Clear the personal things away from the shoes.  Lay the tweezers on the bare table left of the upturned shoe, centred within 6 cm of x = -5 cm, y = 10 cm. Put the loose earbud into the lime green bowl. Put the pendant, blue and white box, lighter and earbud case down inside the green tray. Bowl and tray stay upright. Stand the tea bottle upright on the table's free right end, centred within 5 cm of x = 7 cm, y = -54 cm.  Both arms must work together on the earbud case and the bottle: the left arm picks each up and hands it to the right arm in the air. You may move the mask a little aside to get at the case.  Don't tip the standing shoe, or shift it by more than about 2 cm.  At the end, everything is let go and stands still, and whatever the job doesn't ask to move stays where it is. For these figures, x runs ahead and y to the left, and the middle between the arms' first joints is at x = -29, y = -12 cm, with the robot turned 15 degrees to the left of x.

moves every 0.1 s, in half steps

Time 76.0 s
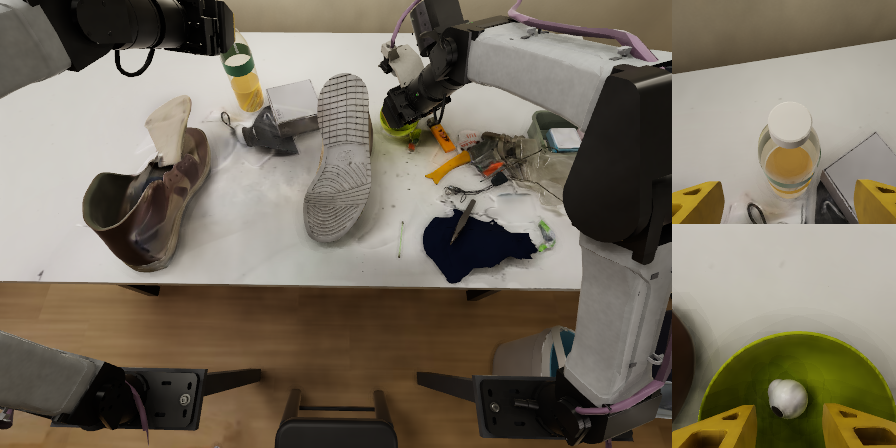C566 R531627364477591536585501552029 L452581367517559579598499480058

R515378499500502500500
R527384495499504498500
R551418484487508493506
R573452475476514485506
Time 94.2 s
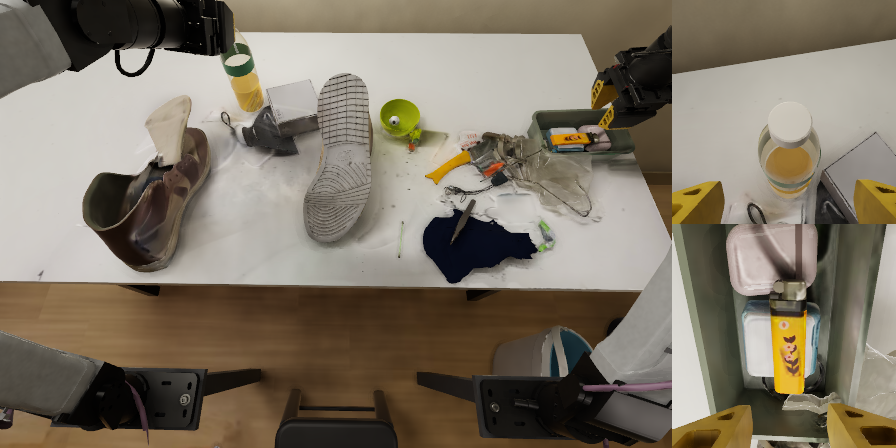C566 R613611346501600505507505400033 L452581367517559579598499480058

R403478454494472501500
R407494461494472501500
R413498464497472499505
R418494469500472500505
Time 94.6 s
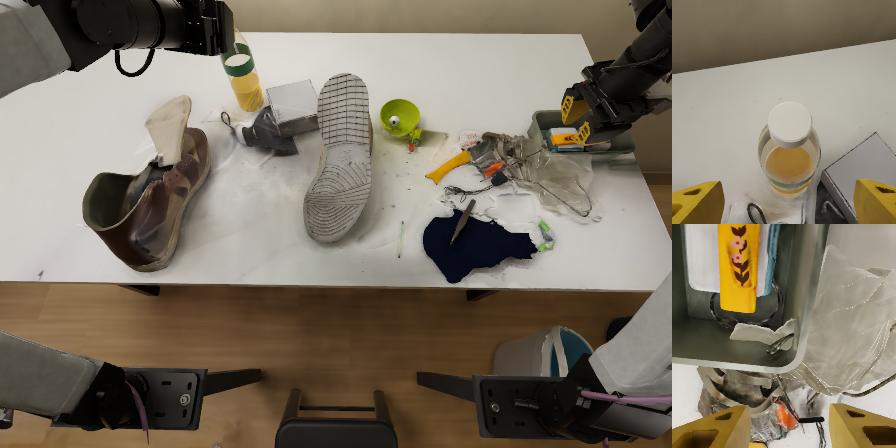C566 R599611338499600498520499402035 L452581367517559579598499480058

R421492470502474499500
R420496472503474501500
R425502474503478501500
R432506475502480499500
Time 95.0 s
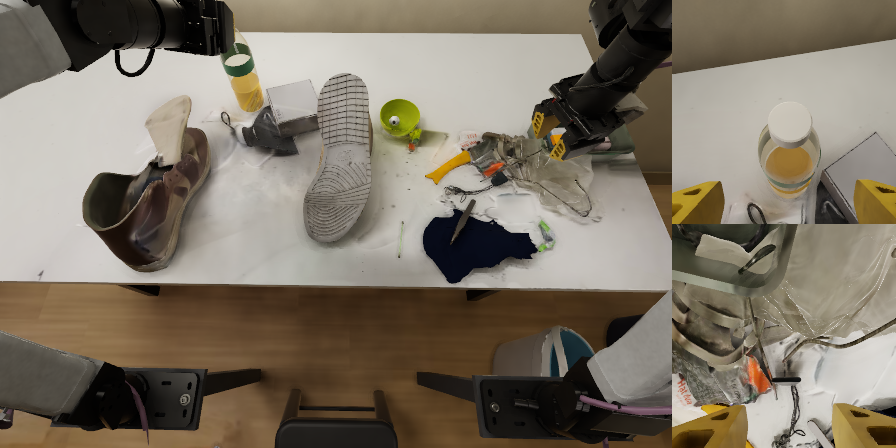C566 R587612332499600497531497405037 L452581367517559579598499480058

R452502487503486501500
R464504492504492500500
R472508494504496500500
R471512493
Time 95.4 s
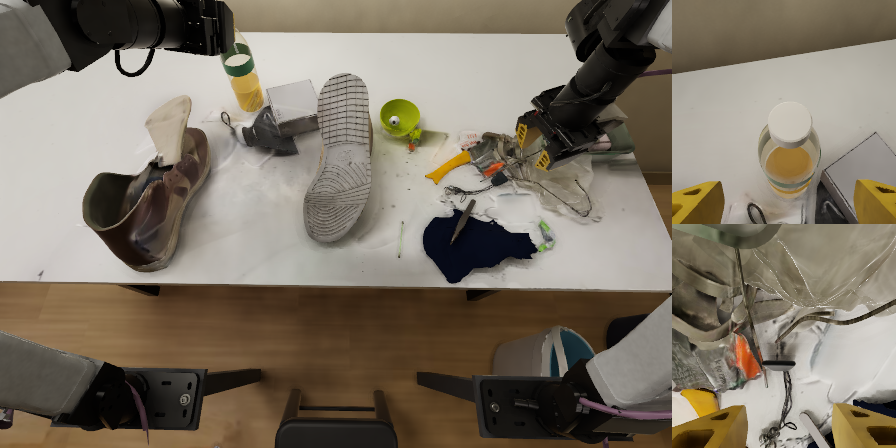C566 R582615329499600496536497407037 L452581367517559579598499480058

R470508495
R474504498
R478502496
R478500496
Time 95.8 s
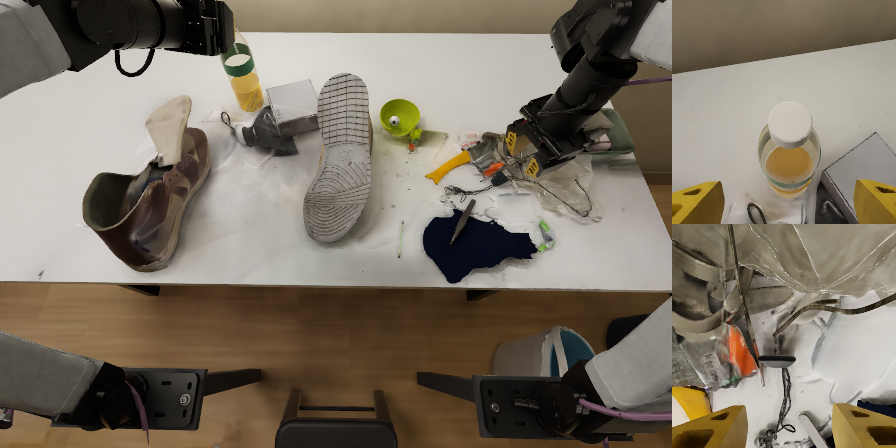C566 R580618328499600496537497407037 L452581367517559579598499480058

R478500496
R478502496
R480498497
R486494499
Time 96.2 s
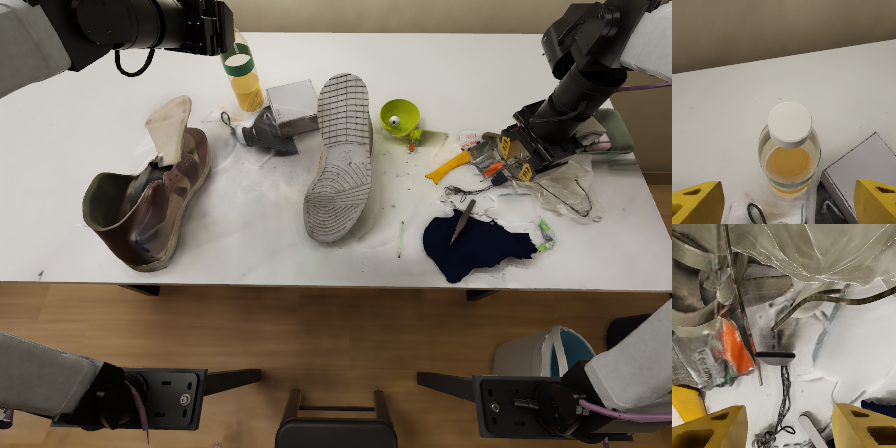C566 R578620328500600497537497407037 L452581367517559579598499480058

R488488502
R488488499
R488488499
R488488499
R488488499
R490488498
R490488498
R490490498
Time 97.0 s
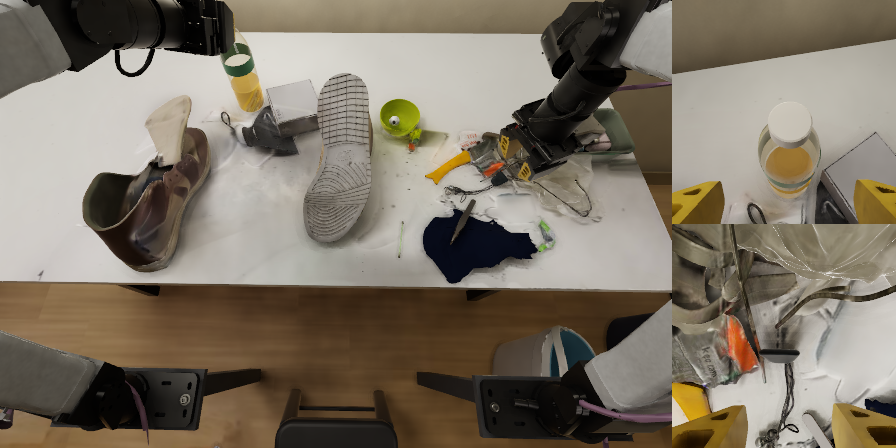C566 R578620328500600498536498407037 L452581367517559579598499480058

R492492498
R492492498
R492492498
R492492498
R492492498
R492492498
R494494497
R496496497
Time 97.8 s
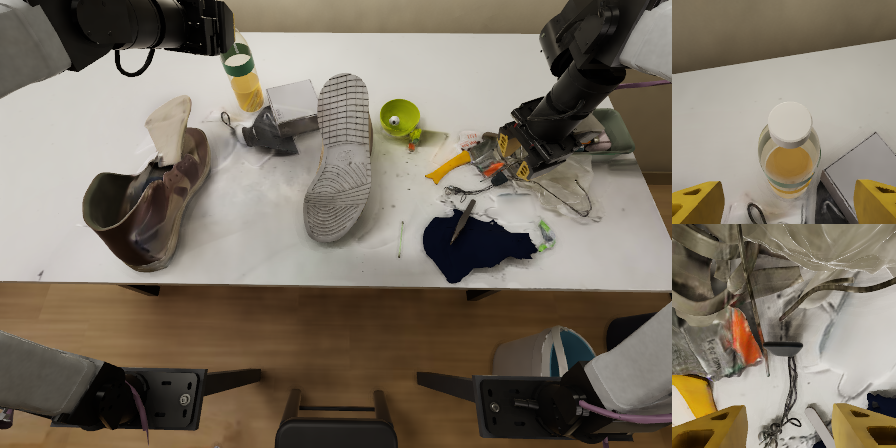C566 R577619328500600499537499407037 L452581367517559579598499480058

hold
hold
hold
hold
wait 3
